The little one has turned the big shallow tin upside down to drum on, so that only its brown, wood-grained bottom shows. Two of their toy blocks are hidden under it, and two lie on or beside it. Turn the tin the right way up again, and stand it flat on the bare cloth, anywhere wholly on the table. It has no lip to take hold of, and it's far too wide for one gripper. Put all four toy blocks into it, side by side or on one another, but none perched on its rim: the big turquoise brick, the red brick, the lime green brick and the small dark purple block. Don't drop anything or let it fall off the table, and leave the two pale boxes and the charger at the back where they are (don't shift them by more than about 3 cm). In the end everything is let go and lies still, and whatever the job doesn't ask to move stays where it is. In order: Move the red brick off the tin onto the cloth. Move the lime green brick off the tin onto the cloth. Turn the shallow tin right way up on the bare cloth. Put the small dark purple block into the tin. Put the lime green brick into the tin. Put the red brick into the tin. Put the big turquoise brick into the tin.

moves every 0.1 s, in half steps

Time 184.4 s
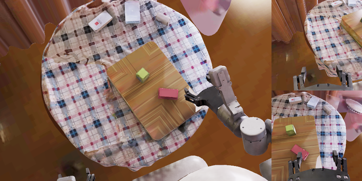C574 R548776336459560569586500551071e610724219 L458776269481559579597500523071e483705147

R496508499500488500486 L515504524497508501487
R490516499499476497487 L528510548494516500487
R489526502497464495492 L543512578493524502492
R484530503499456496500 L552514596491530503500
R488532504500454494500 L556514608491532503500
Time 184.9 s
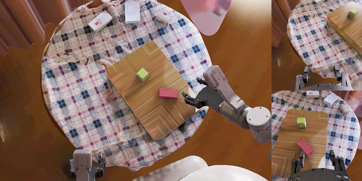C574 R544782335442562553567500574059e620724231 L469780285496566575600502504059e476718159

R485534501498452493500 L555512612492532504500
R482532502497450495500 L557512612492534504500
R484534503499450496500 L556514610491534503500
R485532506500452494500 L557512612491532503500
R485532506498454493500 L557512612491532503500
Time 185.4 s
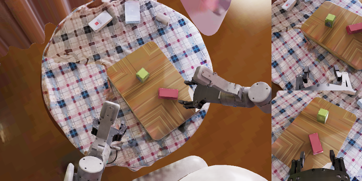C574 R539791333427565520527500596059e627723253 L485786311517573566596502473059e464734190

R487524508499462496500 L557512612491532503500
R489520507501470496500 L553514611490532505500
R494510504501484498500 L554514609491532503500
R498502506 L553512606492532504500
L542510588492526504500
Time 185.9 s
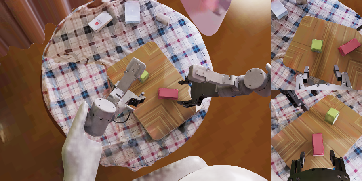C574 R537794334426567508510500600059e626723264 L500790337533579551584500446059e459733226

L533506570494520504500
L515504537497510503500
L504500514
hold
hold
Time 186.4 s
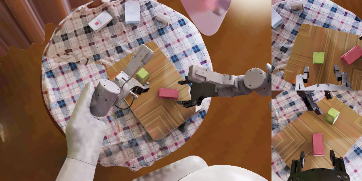C574 R537794334426567507510500600059e625723264 L503791344535581547581500441059e460730237

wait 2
R484516503 L507518511500508500500
R470530507500498500500 L512536521500516500500
R457536509500496500500 L512546527500516500500
R454538512 L513548530500514500500
R463528509 L510536520499508502500
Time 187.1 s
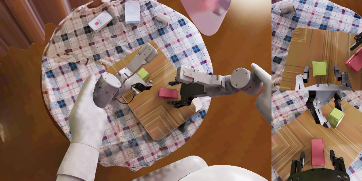C574 R530802336426567506507500600059e618727268 L507800350541581543573500432059e464726246

R475516504 L507522511
R489508502499500502460 L504512506500500500460
R493502502499500502460 L501504503500500500460e494492511
R496500501500500500460 L499500502500500500460e491492508
R496500499500500500470 L494502500499502502469
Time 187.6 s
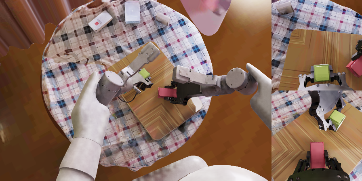C574 R528804336426567505507500600031e615728269 L508802351541581543572500431031e465724250

R498500499500500500470 L496502501500500500469
R498500499500500500470 L497502501500500500469
hold
hold
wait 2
R501486509500504500490 L498488487
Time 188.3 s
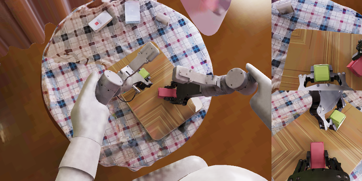C574 R527804336426567506508500600031e615728269 L508802351541581542572499431031e464724248

R506474519500510500490 L496474475
R519474549500522500490 L493476445
R531482572500532500490 L493480420
R538492593502542501490 L490496393
R542502601500548500490 L490502380
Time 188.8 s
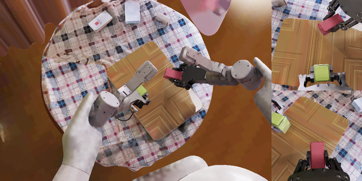C574 R534800353431567525534500594031e614729268 L505798332541581543572500431031e454729231

R543506605499550502490 L489508372
R541504609501552503490 L490506374
R539508602499548502490 L490510379
R535510596499544502490 L489514382
R528528575500534500490 L493530409
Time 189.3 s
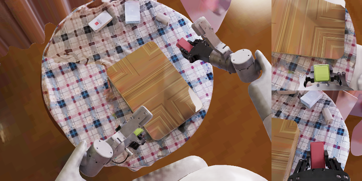C574 R544803379447567552570500572031e604732272 L503801302541581543572500431031e446730204

R518544553499524502490 L495546433
R510554527500514500490 L498554463
R504554512 L496562482
R501542503 L499544497
R502526501 L501528498
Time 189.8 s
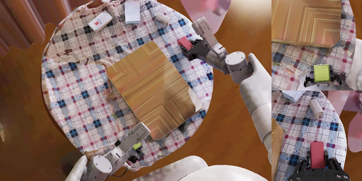C574 R546814384452567556576500565031e596732277 L502813295541581542572499431032e448730199

R499512502500500500519 L501512503502500501519
R500506500500500500519 L501504503502500501519
R499500502502500501516 L502500501500500500516
hold
hold
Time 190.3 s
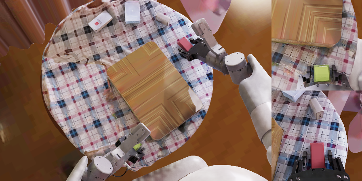C574 R546816384451567556576500566048e596732278 L502815295541581542572500431049e448730200

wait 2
R503478499 L500476500
R503456499 L500456500
R502440501503494499460 L497434503
R499438497506488496460 L497420503
R493456496514476490464 L487430525508500507460
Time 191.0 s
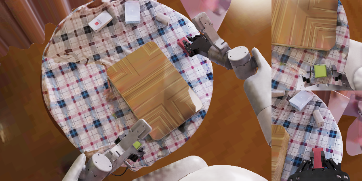C574 R545804384449566555571495570009e601732275 L502801296540581543572501431043e445728199

R484480490518464485484 L479448544513500513460
R483496488521458482500 L465478573521500520463
R482498492523456482500 L455502595527500526482
R482502492521456482500 L450516604528498529500
R481502494523456480500 L451520608528500529500
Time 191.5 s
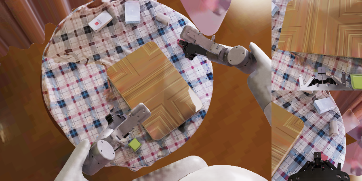C574 R539803381439564547536470588000e606728280 L491799318522577560569531435000e446729207

R481502494523456480500 L451522606528500529500
R482502492522456480500 L450522605528500529500
R483500494523456480500 L459520585522500522500
R481500494523456482500 L467514567517498518500
R483502494521458482500 L482508534509498510500
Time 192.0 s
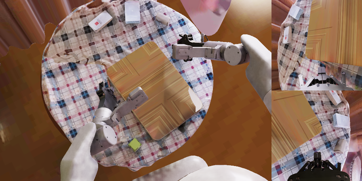C574 R533804377434567534491448585000e605724288 L481803340507565575560558444000e451731220

R482500496523458482500 L497504509
R486498497520464486500
R490498499515472488500
R497498503506488494500
R503498505
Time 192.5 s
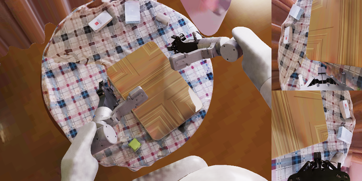C574 R530804376433570526467440573000e603721294 L480804340507565576560558445000e452732221

R504500501
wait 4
R497520501 L497518501
R492540499 L493538502
R483544494 L501546503
R482540492 L511544506
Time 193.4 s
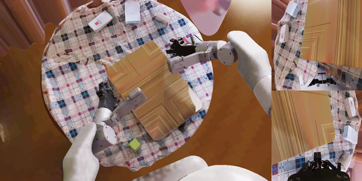C574 R529810376434570526467441573000e598722295 L480810341507565576560558445000e454732223

R475524481 L527526513
R465506471 L534510518
R476502477 L523500512
R481502481 L519494506
R482502483499494502500 L521492505
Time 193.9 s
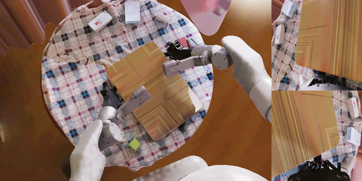C574 R526813375435570528468440573000e597723294 L482814343505566575560558445000e459733226

R482502483499494502500 L521492505
R482502483 L521492505
R482502483 L521492505
R482502483 L521492505
R482502483 L521492505
R484486480 L522476503
R486470478 L523460499
R491438478 L529430495503504497500
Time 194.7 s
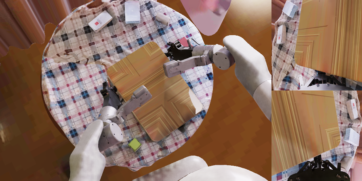C574 R527809373435571528467441573000e602723292 L483810342504567574560558445000e457733224

R494420473 L531410489503504497500
R502408463501496504500 L538398481503504497500
R507404454 L541394474503504497500
R515406448 L548396465506504496500
R518410441 L552400458505504497500
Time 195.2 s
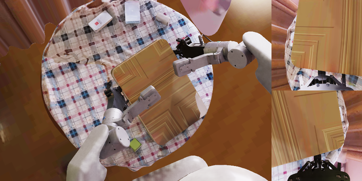C574 R533786366435571528467440573000e621717284 L488787334504566575560558445000e450731216

R525418432 L558410448503504497500
R531424428 L562414443501506496500
R536434419 L567424434501506496500
R539442416 L567430432503504497500e510506463
R536442419 L564432435503504497500e515508469
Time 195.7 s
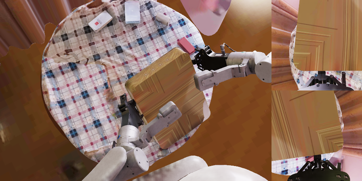C574 R543769352434570528467440573000e639705275 L499770320504566575559559445000e448731209

R534440425 L560428440504504495500
R514432446503496505500 L540420463507504498500
R494428460506496506500 L522416480510504501500
R461436483511496512500 L485422508515504507500
R435448499514496515500 L461440521516504508500e485492482
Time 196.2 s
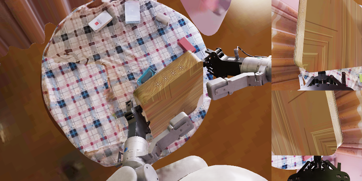C574 R545751345432565534470433568000e648692269 L501751313502561579556565449000e447730206

R403462514518496517500 L430456540523504512500e480486459
R385474522521498520500 L418480542524506510500
R375480525520496522500 L407492545523506514500
R373482525520496522500 L407496545521506513500
R373482525520498522500 L408496547521506513500
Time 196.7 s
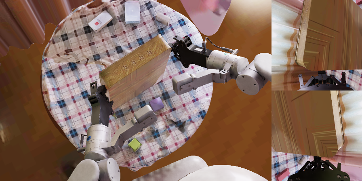C574 R524748355427550546479419555000e637708275 L479747324498544590546580462000e440725197

R372486522520498522500 L406498548521506513500
R372488522520498522500 L407496549523508514500
R373490520518496521500 L407494549523506514500
R375490519519496519500 L412494548521506513500e492496510
R378490518519496519500 L414492547521506513500
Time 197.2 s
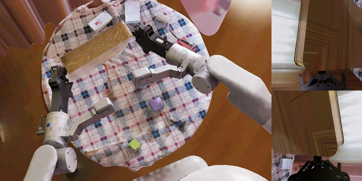C574 R495747367423526558495407535000e613725281 L449747338496524597531593479000e435720197

R396490509516494516500 L432492540518506510500
R412492504513494513500 L451492534515506507500
R443492493506494508500 L485492520509504503500
R468494483501494504500 L508492507
R477494480501494503500 L520492503
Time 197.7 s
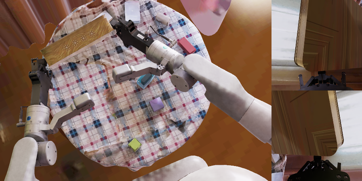C574 R484747371422517560501404528000e601728284 L437746343496516599526595486000e434720200

R478492478499494502500 L520494503
R478492478499494502500 L520494503
R477490480501494504500 L520494503
R477492480501494504500 L522494503
R478494478499492502500 L522494503
